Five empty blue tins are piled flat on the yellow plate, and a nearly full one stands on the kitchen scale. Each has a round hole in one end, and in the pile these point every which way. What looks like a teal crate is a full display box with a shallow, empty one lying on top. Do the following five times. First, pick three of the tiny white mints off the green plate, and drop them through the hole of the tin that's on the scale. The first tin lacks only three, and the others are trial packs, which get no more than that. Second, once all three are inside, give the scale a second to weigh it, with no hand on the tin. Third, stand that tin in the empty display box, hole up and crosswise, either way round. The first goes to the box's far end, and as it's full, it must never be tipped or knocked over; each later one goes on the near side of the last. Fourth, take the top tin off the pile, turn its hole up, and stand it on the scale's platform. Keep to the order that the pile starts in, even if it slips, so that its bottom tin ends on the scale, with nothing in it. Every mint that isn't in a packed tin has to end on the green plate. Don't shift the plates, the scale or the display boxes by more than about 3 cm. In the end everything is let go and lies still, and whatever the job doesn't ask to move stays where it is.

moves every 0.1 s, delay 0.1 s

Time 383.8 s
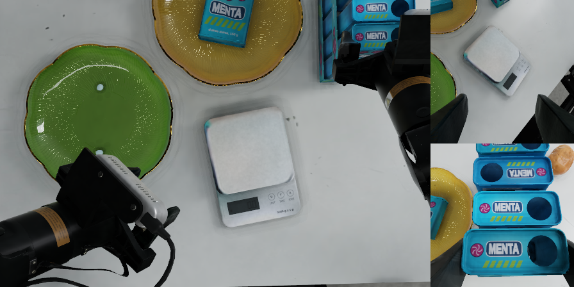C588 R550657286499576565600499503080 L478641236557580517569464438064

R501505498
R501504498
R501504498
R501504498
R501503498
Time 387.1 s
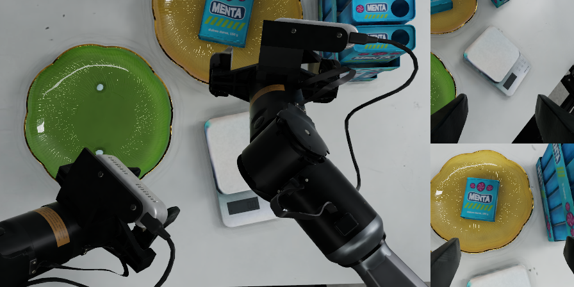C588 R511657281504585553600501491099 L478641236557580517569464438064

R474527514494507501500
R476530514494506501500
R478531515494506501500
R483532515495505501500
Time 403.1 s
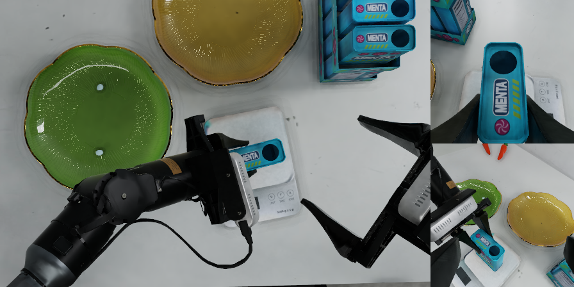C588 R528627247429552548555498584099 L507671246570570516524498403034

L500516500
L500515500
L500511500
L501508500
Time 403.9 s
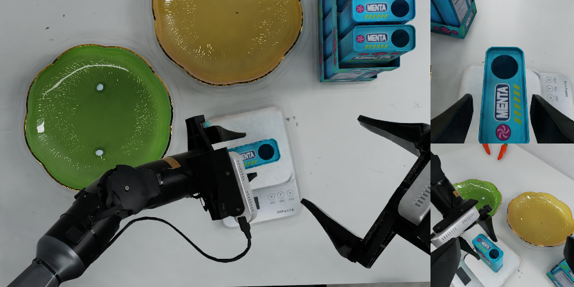C588 R528627247429552548555498584099 L507677247570570518525500403055

hold
hold
hold
L492492497
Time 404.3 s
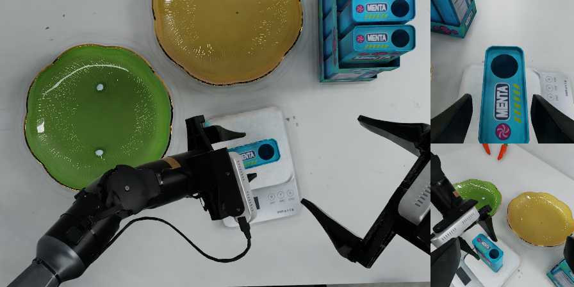C588 R528627247429552548555498584099 L507677247569570517525499403055

L484484496
L475474493
L469468492
L466461491
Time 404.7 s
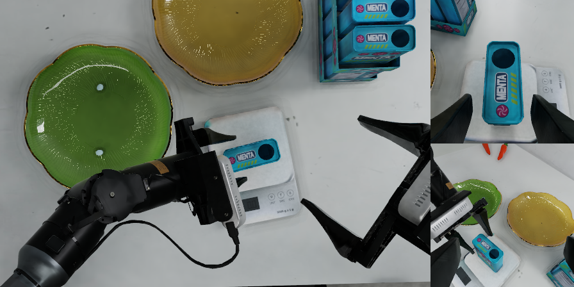C588 R528627247429552548555498584099 L499669245569570517525499403055

L464455490
L469457490
L475460492
L486473496
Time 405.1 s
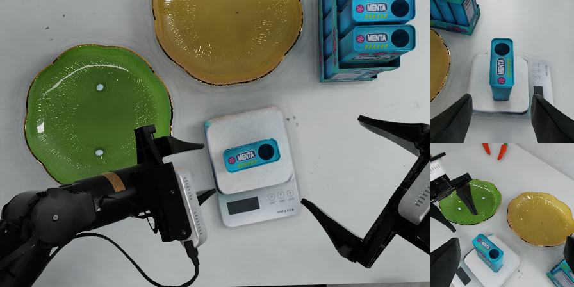C588 R528627247429552548555498584099 L490658242569570516524498403055

L493484498
L497492500
L499493501
L499493501
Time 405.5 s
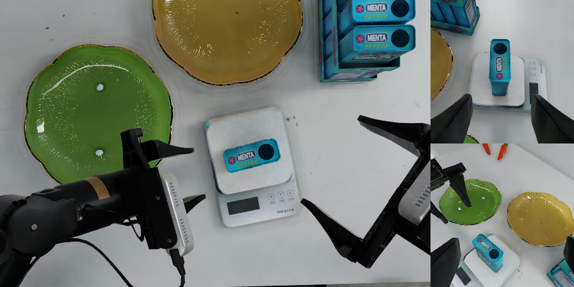C588 R528627247429552548555498584099 L489656241569571515524498403055

L500493501
L500494501
L500496501
hold
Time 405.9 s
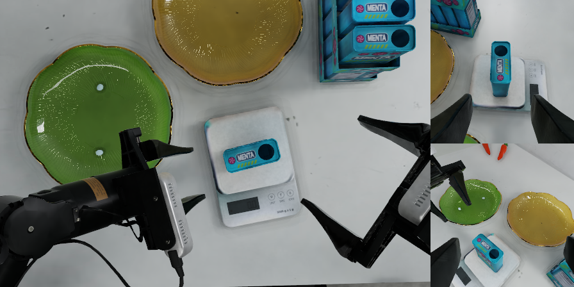C588 R528627247429552548555498584099 L489654241570570516524498403055

hold
hold
hold
hold
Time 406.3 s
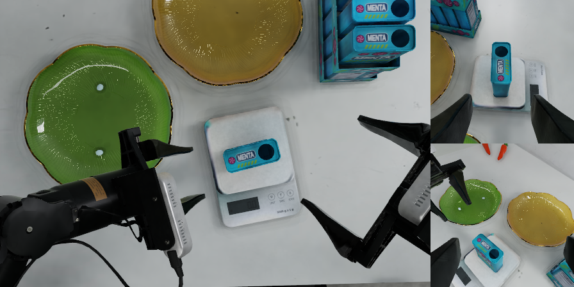C588 R528627247429552548555498584099 L489654242570570516524499403055

hold
hold
hold
hold
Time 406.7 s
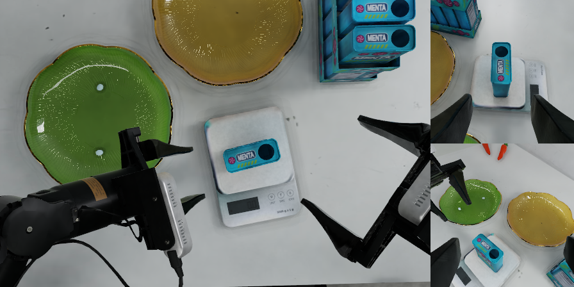C588 R528627247429552548555498584099 L489654242570570516524499403055

hold
hold
hold
hold
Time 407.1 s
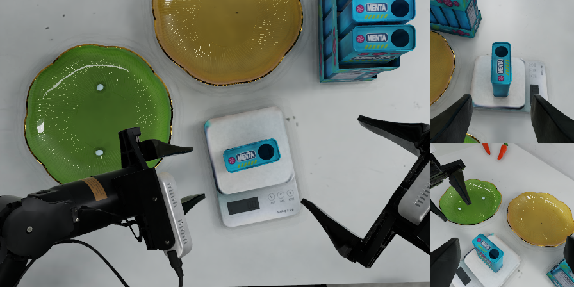C588 R528627247429552548555498584099 L489654242570570516524499403055

done
